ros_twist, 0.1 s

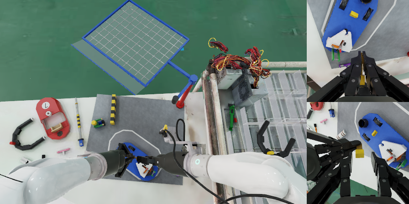R 485 35 196, 9 59 -80, 7 -81 -59, 33. L 493 80 156, 17 -34 -92, 98 -5 20, 3. Camera 447 23 918, 34 -3 -94, 3 -100 4

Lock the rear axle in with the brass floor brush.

right_twist: {linear: {x: 0.004, y: 0.014, z: -0.020}, angular: {x: 0.00, y: 0.00, z: 0.00}}
right_gripper: {position: 0.032}
left_twist: {linear: {x: 0.000, y: 0.000, z: 0.000}, angular: {x: 0.00, y: 0.00, z: 0.00}}
left_gripper: {position: 0.000}
